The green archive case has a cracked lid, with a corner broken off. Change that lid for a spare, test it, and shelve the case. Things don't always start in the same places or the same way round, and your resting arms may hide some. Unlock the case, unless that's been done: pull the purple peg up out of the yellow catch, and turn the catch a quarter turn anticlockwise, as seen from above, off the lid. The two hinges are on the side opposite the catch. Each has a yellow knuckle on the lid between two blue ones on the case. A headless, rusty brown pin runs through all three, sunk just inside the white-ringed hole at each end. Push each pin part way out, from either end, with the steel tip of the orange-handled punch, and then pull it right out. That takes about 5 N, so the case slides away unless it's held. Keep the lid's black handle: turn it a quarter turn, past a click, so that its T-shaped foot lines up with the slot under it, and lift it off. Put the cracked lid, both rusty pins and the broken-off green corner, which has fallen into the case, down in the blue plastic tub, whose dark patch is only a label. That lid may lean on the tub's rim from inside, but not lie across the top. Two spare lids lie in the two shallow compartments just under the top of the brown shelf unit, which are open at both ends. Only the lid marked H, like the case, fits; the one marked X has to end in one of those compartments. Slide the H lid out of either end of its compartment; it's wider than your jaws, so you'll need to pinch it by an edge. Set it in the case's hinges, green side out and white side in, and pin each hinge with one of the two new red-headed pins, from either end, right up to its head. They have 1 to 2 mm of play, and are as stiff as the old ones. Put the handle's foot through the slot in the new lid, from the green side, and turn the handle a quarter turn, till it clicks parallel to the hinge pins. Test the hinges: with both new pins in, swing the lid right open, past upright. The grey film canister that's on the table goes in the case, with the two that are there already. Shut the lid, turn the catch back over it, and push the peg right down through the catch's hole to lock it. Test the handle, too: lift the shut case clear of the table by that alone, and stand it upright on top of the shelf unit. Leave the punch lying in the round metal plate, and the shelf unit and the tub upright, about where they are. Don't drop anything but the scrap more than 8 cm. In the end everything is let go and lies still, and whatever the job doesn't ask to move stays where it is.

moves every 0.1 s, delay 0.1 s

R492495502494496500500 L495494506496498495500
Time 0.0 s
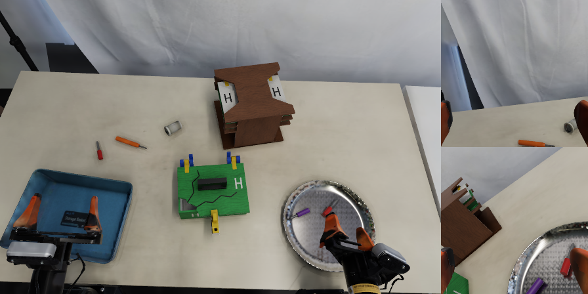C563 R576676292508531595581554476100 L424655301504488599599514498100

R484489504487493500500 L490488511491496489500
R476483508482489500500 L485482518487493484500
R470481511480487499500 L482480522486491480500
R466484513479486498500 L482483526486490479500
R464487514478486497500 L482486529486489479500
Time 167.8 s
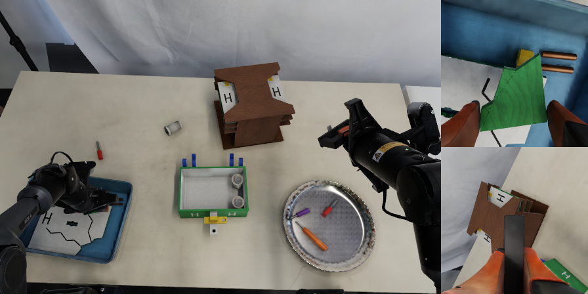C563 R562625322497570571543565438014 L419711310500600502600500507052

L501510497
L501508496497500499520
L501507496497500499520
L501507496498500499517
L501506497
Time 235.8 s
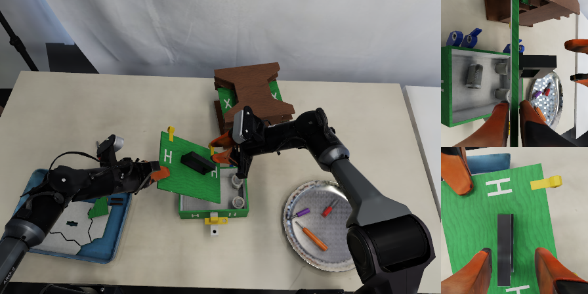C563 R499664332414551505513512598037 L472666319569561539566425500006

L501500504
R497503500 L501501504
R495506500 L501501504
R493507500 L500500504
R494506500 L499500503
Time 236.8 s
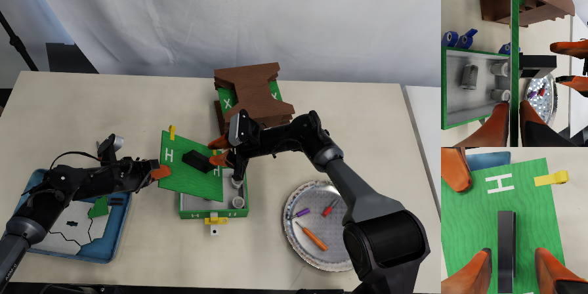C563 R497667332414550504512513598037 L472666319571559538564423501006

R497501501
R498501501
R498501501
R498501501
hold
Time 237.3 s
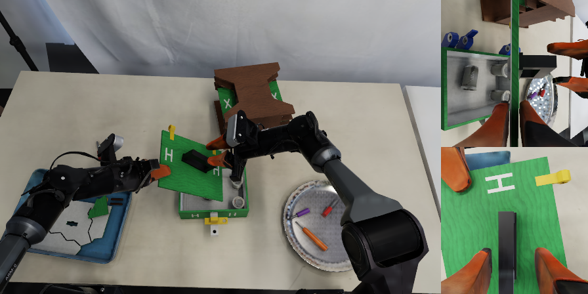C563 R496668332414551505513513598037 L472666319571559539564423501006

hold
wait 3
R500500498
R499501495
R498501494501499500500
R498500493
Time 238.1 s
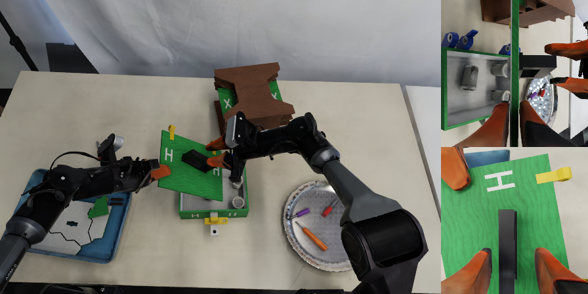C563 R496669331414551505513513598037 L472666319571559539564423501006

R499497496
R500495498
R497497499
R494500499
R492502499
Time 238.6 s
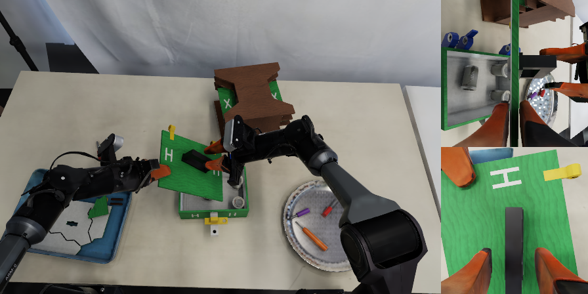C563 R495670330414551504512513598037 L472666319571559539564423501006

R492503499
R493505500
R496504500
R496504500
R495504500
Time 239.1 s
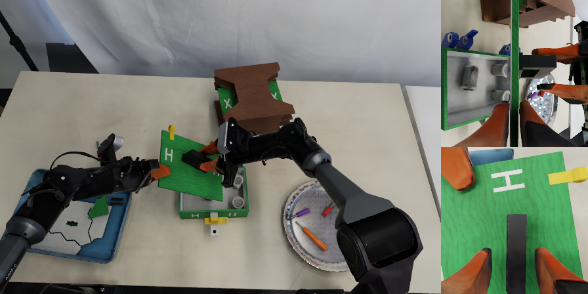C563 R492671330414551504512512599037 L472666319571559539564423501006

R496504501
R498503501
hold
hold
hold
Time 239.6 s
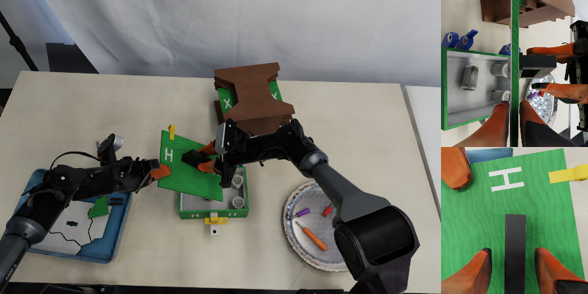C563 R491673330414551504512511599037 L472666319571559539564423501006

R500499500501500500493
R500499500501500500493
hold
hold
hold
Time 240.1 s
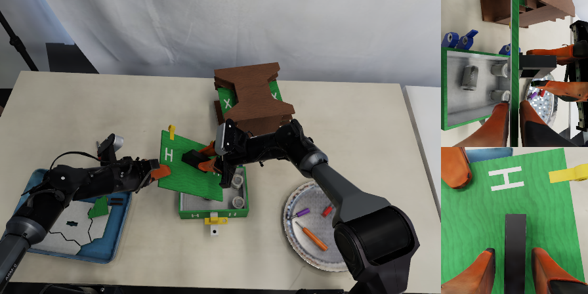C563 R491673330414551505512511599031 L472666319571559539564423501006

hold
R500499500500500500488
R500499500500500500488
R500499500500500500493
hold
hold
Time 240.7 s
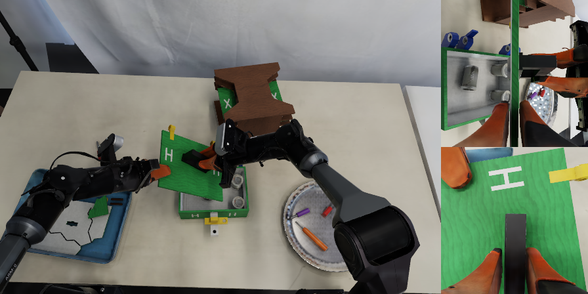C563 R491673330414551505512511599019 L472666319571559539564423501006

hold
R500499500500500500480
R500499500500500500480
R500500499500500500487
R500500499500500500487
R500499500500500500487
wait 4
R500500499504495500490
R500500499508491500490
R500499499510488501490
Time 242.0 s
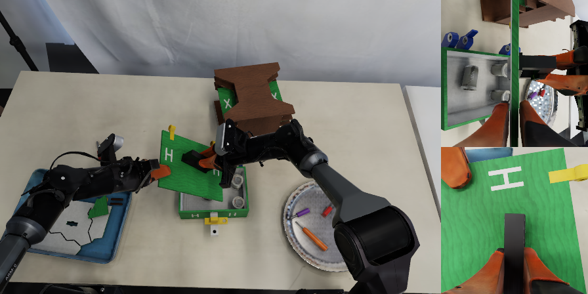C563 R491673330414551504511510599014 L472666319571559539564423501006

R500499499511486501490
R500499499507490501490
R500500499504494501490
R500500500502497500490
hold
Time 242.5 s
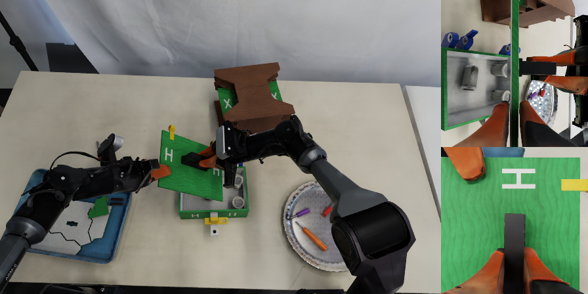C563 R491673330414551500500500600014 L472666319571559539564423501006

hold
L500500500500500500529
L500500500500500500529
L500500500500500500520
R500498501
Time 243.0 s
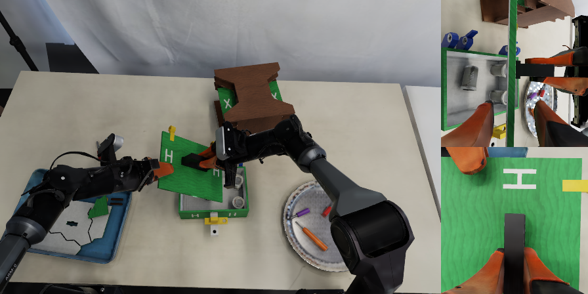C563 R491673329414551498498499600014 L472666320571559539564423501032

R500498501
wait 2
L494495496
L488489493
L482484488
L481481484
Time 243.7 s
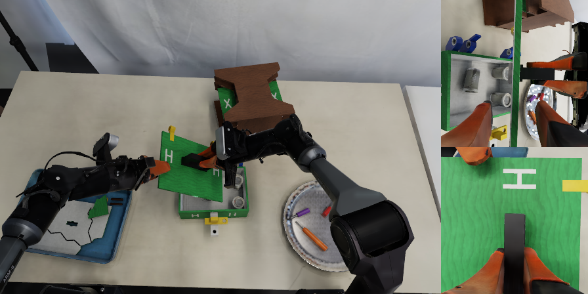C563 R491673329414551498497499600014 L469664320570558541563422503033

L479489490498503505500
L477497498495502508500
L475510510492501511500
L474521518489500513500
L476526521488500513500
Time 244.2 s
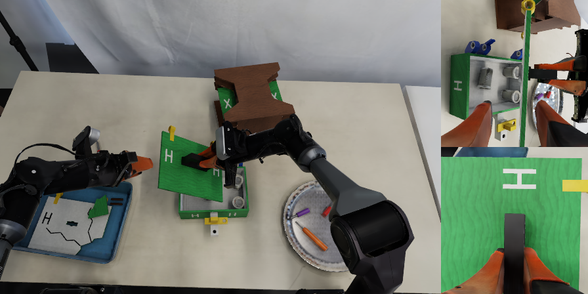C563 R491673329414551498497499600014 L460661321566565539569428505033

L475527521488500513500
L473527520489500513500
L472528521489499513500
L480521513492500509500
L479521512491499509500
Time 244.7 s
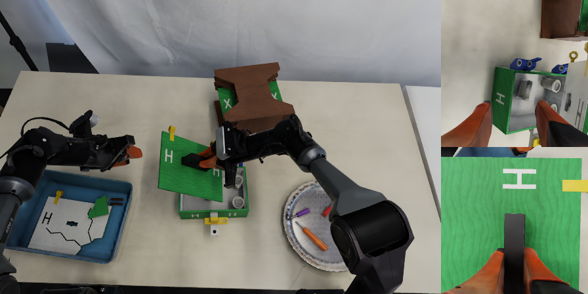C563 R491673329414551498497499600014 L450671332552580530580442515033

L477523514491499510500
L472527518490499513500
L478521512492499510500
L476521511492499510500
L474523512491499510500
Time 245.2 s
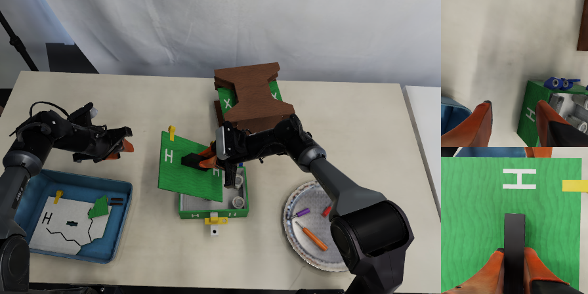C563 R491673329414551498497499600014 L442680339541588524586454522033

L469527515490498512500
L476522509492499510500
R500501495499498496490 L475522509493499510500
R500502490499497491490 L473523510493499511500
R500503485499496487490 L468527513491498512500
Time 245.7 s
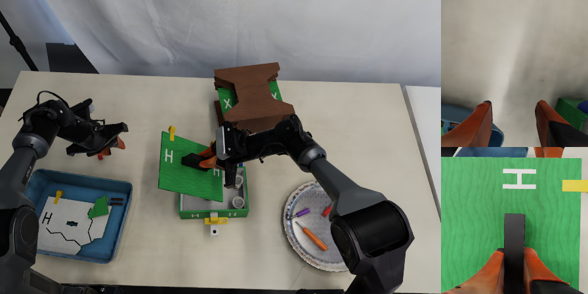C563 R491673329415552498497500600014 L433688345528594517591468527033

R500503487500496490490 L475521508493498510500
R501503487501496489490 L474521508493498510500
R502503488502496486490 L471523509493499511500
R504503488502497483490 L466527512492498512500
R503502491502498487490 L473521506493499510500
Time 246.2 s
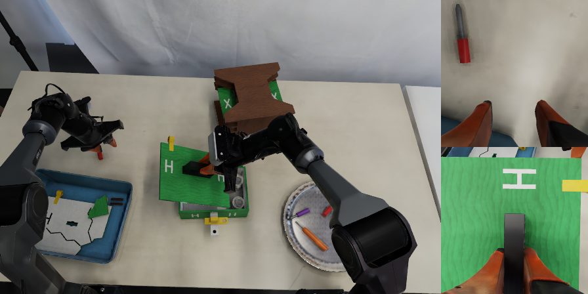C563 R492674324424565494493501600014 L423698352515598510593482532033

R505508492501499485490 L473520505493498510500
R507513493501499482490 L470522507493498511500
R507512496501500483490 L474519506494498510500
R510517498502501481490 L482512501495499507500
R512522501502503478490 L491505497497500504500
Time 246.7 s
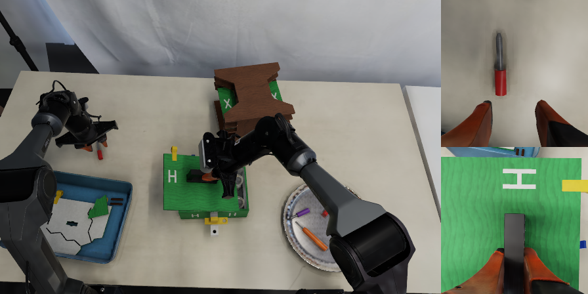C563 R494677321441581494492502600014 L413707356502600504594497535033

R513525504503504476490 L496501497498500502500
R513525507504505478490 L496500497
R510520506503503484490 L497500497
R506517505502502490490 L496500497
R503515505502501494490 L497501497
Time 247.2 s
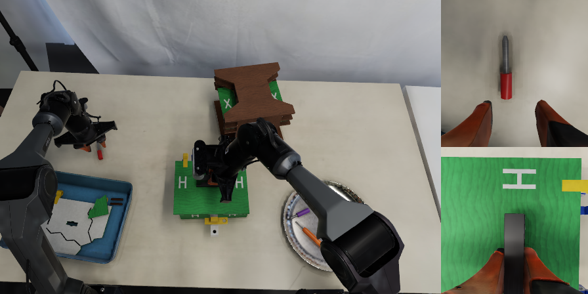C563 R498684321462592497498502600014 L412707356501600503594498535033

R501515504502500496490 L498501498
R501514504502500497490
R501515503501500497490
R501516503
R501517503
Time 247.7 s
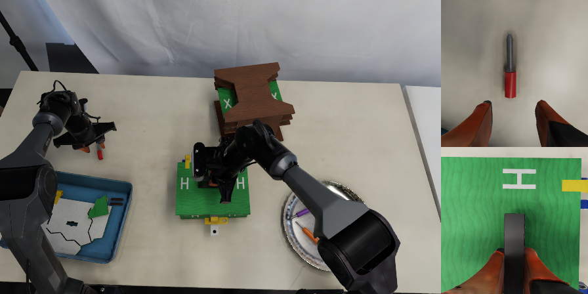C563 R498687322464593498498502600014 L411707356500600502594499535033

R500516502
R500512502
R500509502
R500507502
R500507502
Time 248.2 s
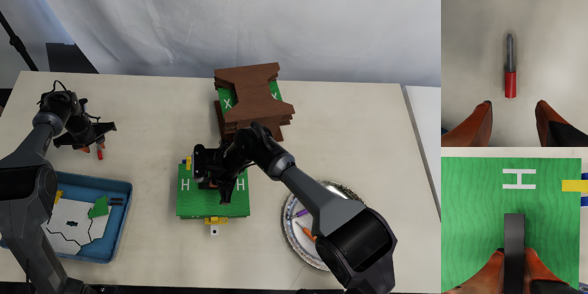C563 R499690322465594498499502600014 L411707356500600502594499535033

R500507502
R501506501
R501504501
R501502500
hold
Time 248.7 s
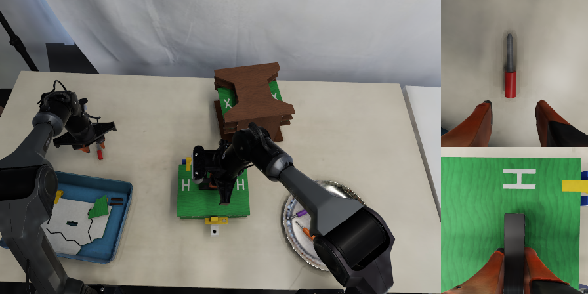C563 R499691322466594498498501600014 L411707356500600502594499535033

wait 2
R500500501 L499510499
R500500502500499499490 L498521498
R500500502 L498529496499499500500
R499499502 L498533496
R499500501 L499528498
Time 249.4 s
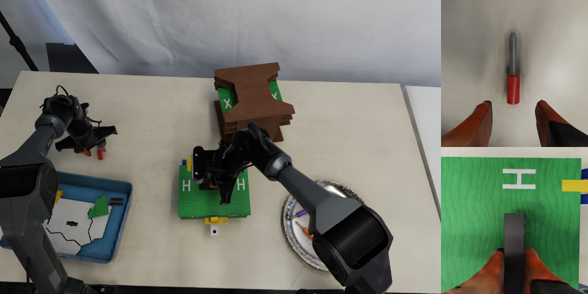C563 R499692322467594498498501600014 L411713355500600501593500536033

R499501501 L500523499
R499504501 L500516500
R499505500 L500512500
R499508501 L500508500
R500510500 L501505499
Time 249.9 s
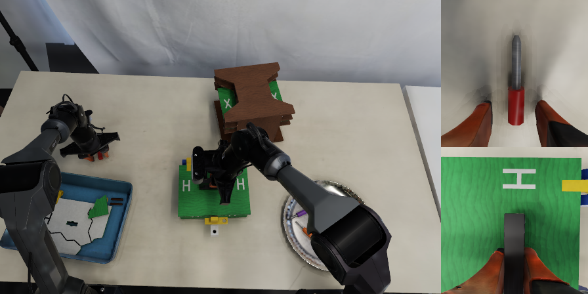C563 R499693323467595498497501600014 L411720354500600501593500536033

R500511499 L501504499
R500510499 L501503499
R499507499 L501503499
R499504499 L501503499
R499502499 L501502499
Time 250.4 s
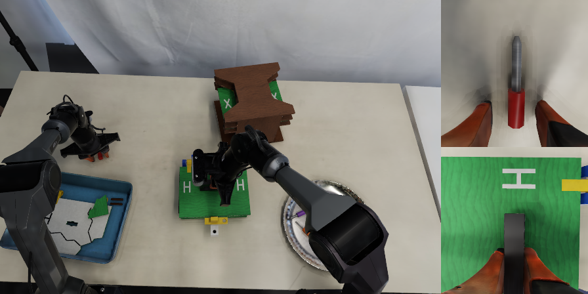C563 R499696323468595499496500600014 L411721354500600501593500536033

R499502499
R499502499
R500502499
hold
L500500500500500500487
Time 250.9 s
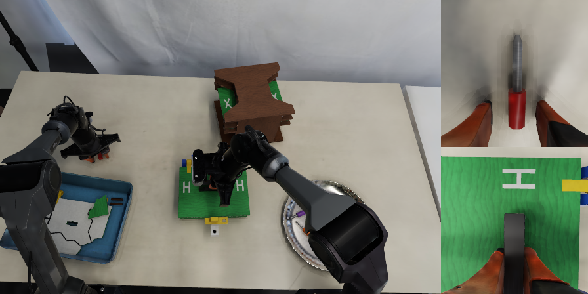C563 R499696323467594499497500600014 L411721354500600501593500536033

L500500500500500500487
L500500501500500500493
hold
hold
hold
L500500500500500500479
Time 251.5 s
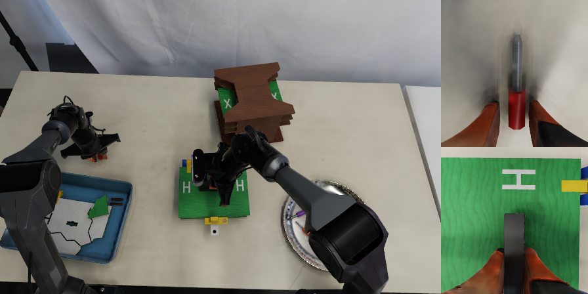C563 R499696323467594498497501600014 L411721354500600501593500536021

L500500500500500500479
L500500500500500500488
L500500500500500500488
L500500500500500500489
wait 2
L500490500
L500483500
L500478500
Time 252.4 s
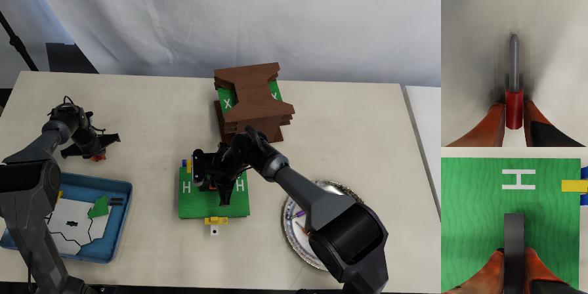C563 R499697323467594499497501600014 L411721354500600501593500536012

L500478501
L500479501
L500481501
L500482500
L500482500
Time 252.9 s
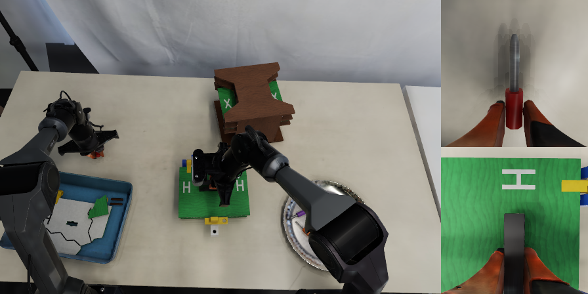C563 R499697323467594499497501600014 L411716354500600500593500536012

L500482500
L500482501
L499484501
L499487501
L500490500
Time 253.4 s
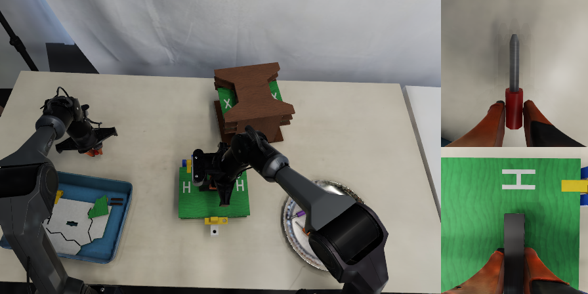C563 R499697323467594499497501600014 L411713354500600500593500536012

L500491500
L500491500
L499492500
L499493500
L500496501
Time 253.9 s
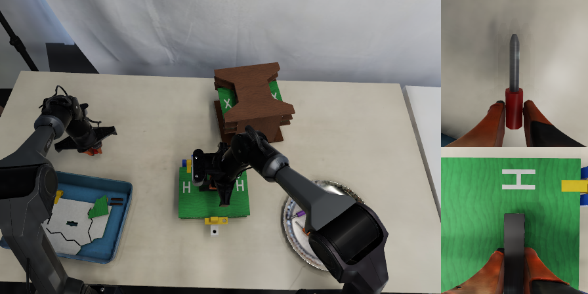C563 R499697323467594499497501600014 L411711354500600501593500536012

L500498501
hold
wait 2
R500500500500500500523
R500500500500500500523
R500500500500500500517
